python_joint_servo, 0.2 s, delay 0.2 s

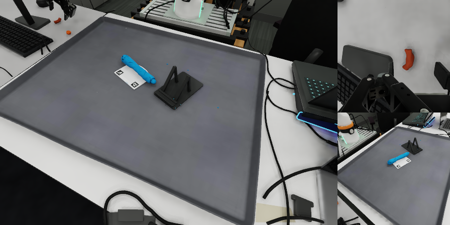R joints -7 38 -43 -130 -6 185 -42, 375 -520 32, 4 -56 -83, -14 82 -56, 65. Camera 903 304 414, -52 -23 -83, -43 90 2
arm.servo_j([-0.129, 0.660, -0.747, -2.268, -0.106, 3.226, -0.734])
arm.gripper.move(0.065)

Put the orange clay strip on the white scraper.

arm.servo_j([-0.061, 0.728, -0.778, -2.228, 0.098, 3.190, -0.475])
arm.gripper.move(0.064)
